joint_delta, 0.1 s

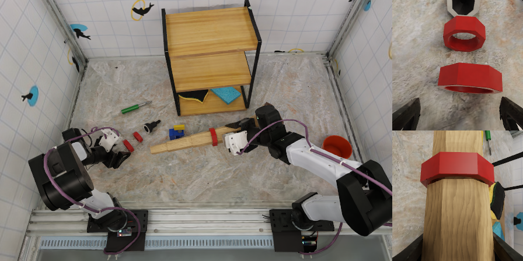R joints 29 73 34 0 -24 -78, 274 -80 123, 44 68 -59, 69 16 70, 53. L joints 29 87 30 -18 42 66, 265 327 27, 51 -49 -71, -67 -74 3, 74. Camera -179 5 951, 49 3 -87, 0 -100 -4

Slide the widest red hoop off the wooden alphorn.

R500500500500500500488 L468429574367523497501
